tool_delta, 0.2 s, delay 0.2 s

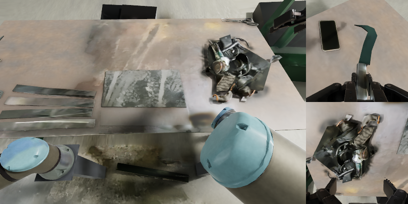R 482 333 499, -1 88 48, -100 1 -4, 87. L -919 563 700, -16 88 45, 67 -24 71, 21. Camera 749, 1 87 50, 100 -1 0

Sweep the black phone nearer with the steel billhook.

L449705580504504520479
